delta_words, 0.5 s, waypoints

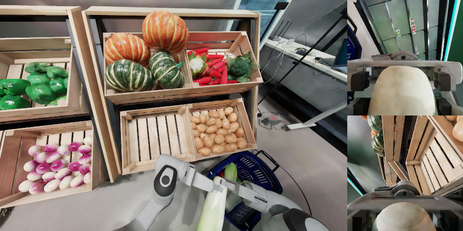R 218 529 57, -93 0 38, 10 96 25, 77. L 199 535 37, 92 0 -38, -10 -96 -25, 69. Camera 1160, 2 78 63, 100 -2 0

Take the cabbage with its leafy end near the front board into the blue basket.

R left 1 up 1 near 1 tipaway 0 close 59 L down 1 tipaway 0 close 41
